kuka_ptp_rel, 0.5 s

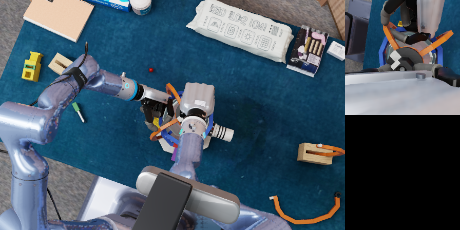R joints 121 -56 13 -102 -111 -51 109, 408 5 287, -25 21 -95, 95 24 -20, 33, tips -23 80 134, -28 130 134, -29 84 76, -47 87 73, -63 88 64. L joints -96 -63 28 -72 133 49 -136, 345 67 222, -79 -58 -19, 56 -56 -61, 12, tips 32 91 130, 36 122 128, 36 85 76, 53 87 71, 71 91 66. Camera 214 -22 1363, 16 6 -99, 35 -94 0

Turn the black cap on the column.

R: PTP_REL {A1 -14.99, A2 7.38, A3 -1.26, A4 0.23, A5 -14.57, A6 33.25, A7 -16.43}
R: GRIP(0.0)
L: PTP_REL {A1 0.01, A2 -0.02, A3 0.02, A4 0.06, A5 0.00, A6 0.04, A7 -0.01}
L: GRIP(0.0)
